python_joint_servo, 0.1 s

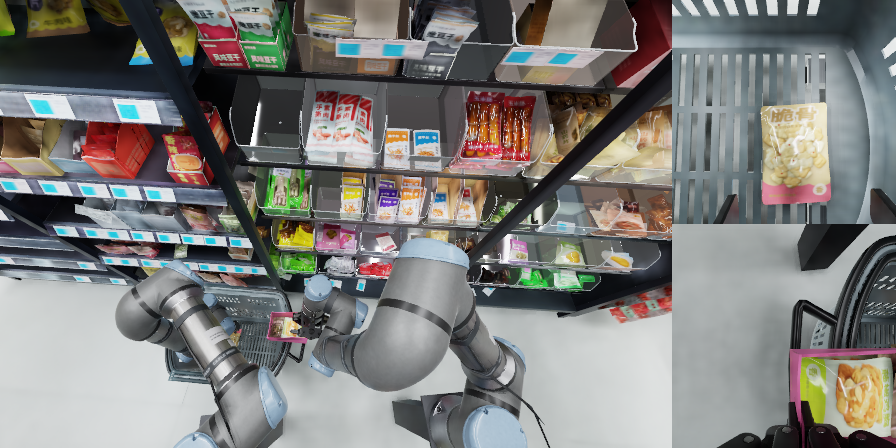R joints -30 -130 -122 -14 102 -113, 322 97 549, -15 17 -97, 13 98 15, 5. L joints -50 -184 -91 -4 99 -134, 401 529 158, -22 2 -98, 11 99 0, 88. Camera 114 27 1622, 51 -5 -86, -7 -100 1
right.servo_j([-0.528, -2.276, -2.123, -0.241, 1.788, -1.969])
right.gripper.move(0.005)
left.servo_j([-0.872, -3.208, -1.587, -0.069, 1.723, -2.344])
left.gripper.move(0.088)

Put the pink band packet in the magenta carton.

right.gripper.move(0.000)
left.servo_j([-0.872, -3.240, -1.555, -0.072, 1.724, -2.348])
